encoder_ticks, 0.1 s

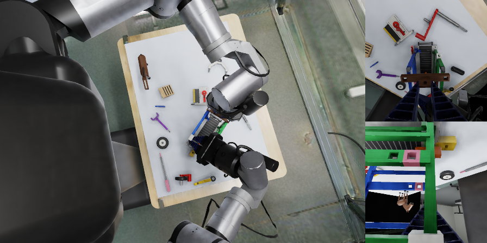R joints -55 -20 55 -47 -99 79 -23, 263 17 127, -45 52 -73, -72 -69 -4, 9. L joints -84 42 -84 -88 86 70 -20, 373 75 210, 0 -1 -100, 69 -72 1, 22. Camera 211 -50 995, 4 16 -99, 97 -24 0
1422,1821,2671,1512,916,2943,1782,9,1093,2525,1088,1051,3028,2845,1817,22

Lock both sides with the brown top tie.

1422,1821,2671,1512,916,2943,1781,0,1096,2522,1086,1058,3026,2843,1826,0
